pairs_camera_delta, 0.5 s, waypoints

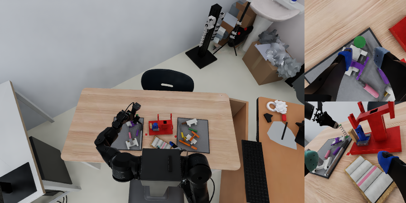R 81 276 1137, -44 -73 52, 83 -11 54, 94. L -114 107 1256, 32 8 95, 80 51 -31, 33. Camera 1246, -2 -47 -88

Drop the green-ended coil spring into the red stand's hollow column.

R: position x=+0 y=+0 z=+0 rotation rx=-0.1 ry=+0.1 rz=+0.0 grip=+1 | L: position x=+5 y=+8 z=+45 rotation rx=+1.7 ry=+0.6 rz=+1.4 grip=+1
